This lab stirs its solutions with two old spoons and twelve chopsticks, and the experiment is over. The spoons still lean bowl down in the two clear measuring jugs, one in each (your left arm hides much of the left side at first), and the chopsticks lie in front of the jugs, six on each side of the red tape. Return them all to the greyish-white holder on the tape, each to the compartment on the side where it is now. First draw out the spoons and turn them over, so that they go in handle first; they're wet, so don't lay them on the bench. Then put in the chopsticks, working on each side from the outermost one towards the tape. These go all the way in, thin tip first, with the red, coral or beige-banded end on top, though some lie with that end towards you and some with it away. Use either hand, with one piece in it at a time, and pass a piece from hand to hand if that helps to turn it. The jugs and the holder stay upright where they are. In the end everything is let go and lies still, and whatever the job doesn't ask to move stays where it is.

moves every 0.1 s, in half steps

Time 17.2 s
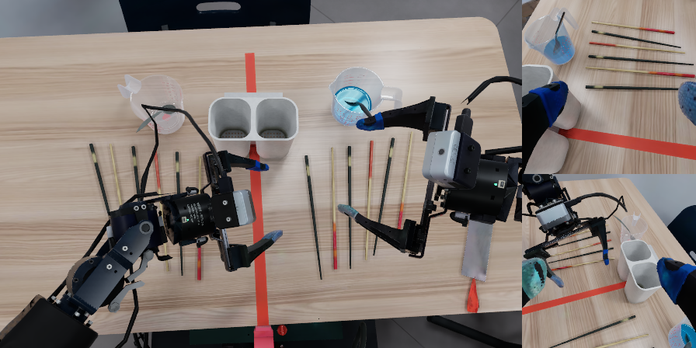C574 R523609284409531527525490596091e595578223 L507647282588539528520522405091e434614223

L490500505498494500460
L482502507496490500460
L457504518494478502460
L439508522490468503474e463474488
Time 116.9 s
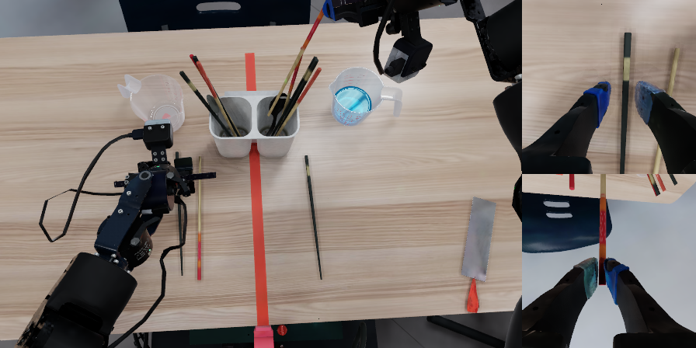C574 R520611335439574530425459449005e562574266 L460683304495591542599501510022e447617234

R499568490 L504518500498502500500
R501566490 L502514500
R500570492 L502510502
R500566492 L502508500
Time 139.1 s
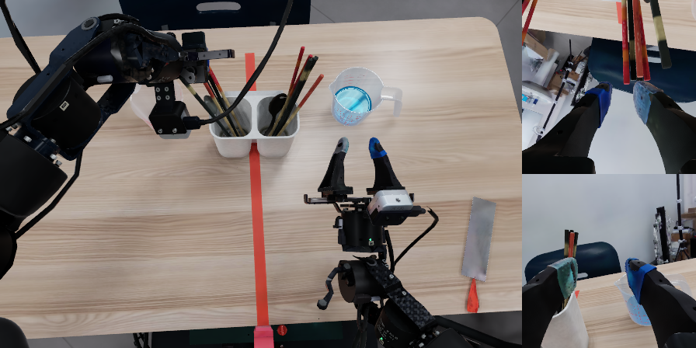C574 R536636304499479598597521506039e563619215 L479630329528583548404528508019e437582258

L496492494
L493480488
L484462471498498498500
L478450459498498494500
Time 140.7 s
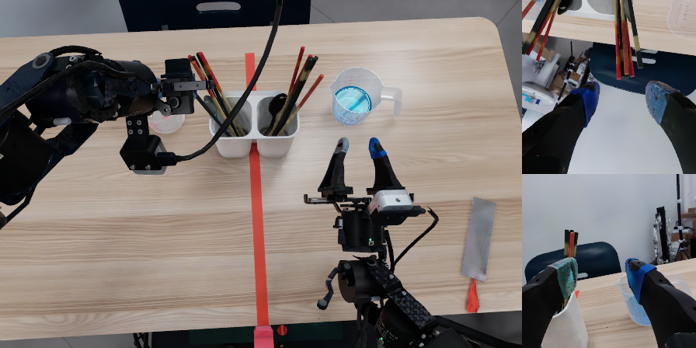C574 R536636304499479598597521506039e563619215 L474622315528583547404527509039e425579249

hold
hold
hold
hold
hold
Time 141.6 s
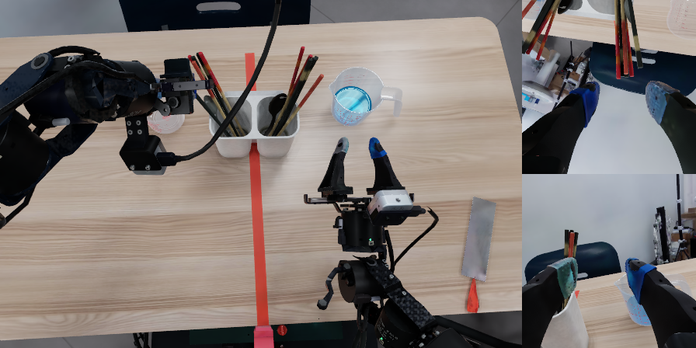C574 R536636304499479598597521506039e563619215 L474622315528583547404528508039e425579249

hold
hold
hold
hold
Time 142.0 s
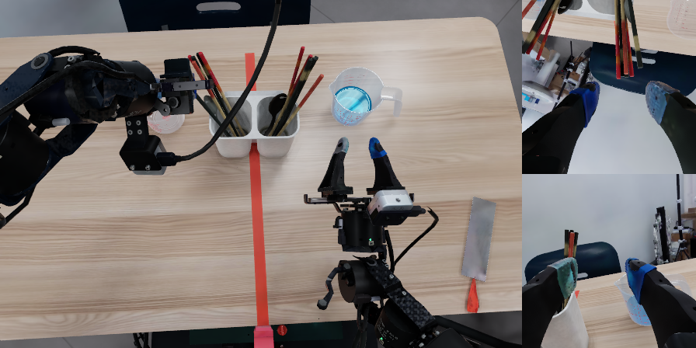C574 R536636304499479598597521506039e563619215 L474622315528583547404528508039e425579249

done
